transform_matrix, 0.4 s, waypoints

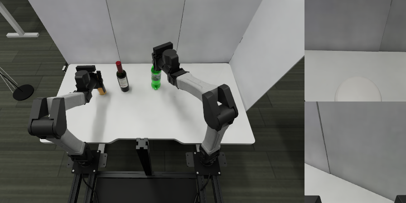R 487 -54 226, 87 44 -22, 45 -89 0, 27. L 447 299 114, 93 0 -38, 0 -100 0, 49. Camera -182 -47 876, 53 1 -85, 0 -100 -2
right matrix: 0.195 0.453 0.870 0.487 0.095 -0.891 0.443 -0.054 0.976 -0.004 -0.217 0.226; gripper: 0.027
left matrix: 0.375 -0.002 0.927 0.447 0.004 -1.000 -0.004 0.299 0.927 0.005 -0.375 0.114; gripper: 0.049

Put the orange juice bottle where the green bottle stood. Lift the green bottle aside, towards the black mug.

right matrix: 0.196 0.444 0.874 0.488 0.094 -0.896 0.434 -0.054 0.976 -0.003 -0.217 0.231; gripper: 0.000
left matrix: 0.375 -0.011 0.927 0.447 0.000 -1.000 -0.012 0.298 0.927 0.005 -0.375 0.118; gripper: 0.007
